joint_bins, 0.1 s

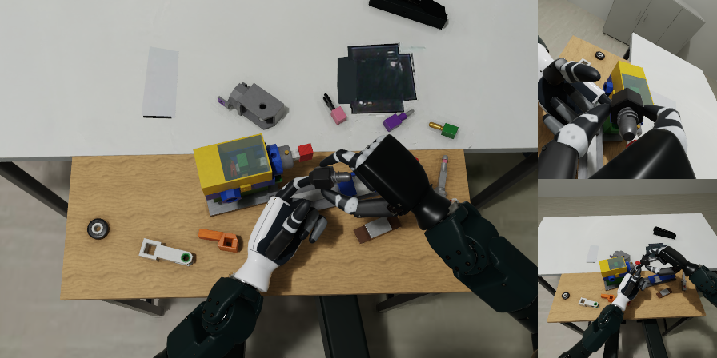R joints -37 -40 32 -23 -6 20 4, 420 -36 246, 11 93 -35, 88 8 47, 29, tips 8 71 188, 24 120 186, 7 87 132, -14 98 127, -34 112 121. L joints -18 8 -40 -22 -57 5 36, 401 -18 229, 43 -47 77, 80 -20 -57, 48, tips 9 93 188, -1 145 196, 15 94 146, 37 102 140, 57 114 131. Camera 180 39 1017, 29 0 -96, 1 -100 0

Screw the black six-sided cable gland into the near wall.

128 128 128 128 128 128 128 0 128 128 128 128 128 128 128 128 128 128 128 128 128 128 128 128 128 128 128 128 128 129 123 128 128 128 128 128 128 128 128 128 128 128 128 128 128 128
